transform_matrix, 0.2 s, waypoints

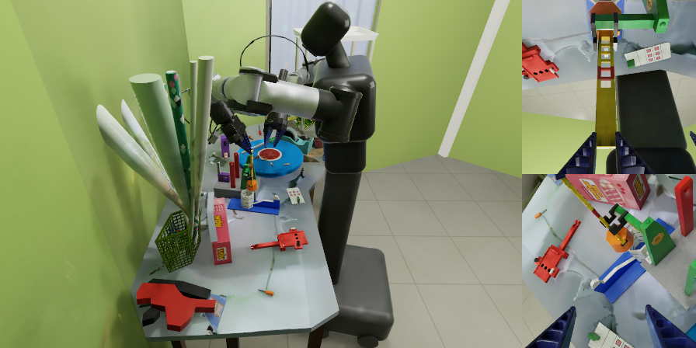R 253 -16 240, 16 73 -66, 72 -54 -43, 59. L 306 114 278, -51 -2 -86, 3 -100 0, 17. Camera 58 1124 886, 17 -81 -57, -98 -20 0
right matrix: 0.671 0.724 0.156 0.253 0.413 -0.541 0.733 -0.016 0.615 -0.428 -0.662 0.240; gripper: 0.059
left matrix: 0.859 0.028 -0.512 0.306 0.023 -1.000 -0.015 0.114 -0.512 0.001 -0.859 0.278; gripper: 0.017

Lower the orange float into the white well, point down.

right matrix: 0.672 0.723 0.157 0.253 0.412 -0.542 0.732 -0.017 0.615 -0.428 -0.662 0.240; gripper: 0.060
left matrix: 0.860 0.032 -0.510 0.314 0.026 -0.999 -0.019 0.114 -0.510 0.003 -0.860 0.278; gripper: 0.000
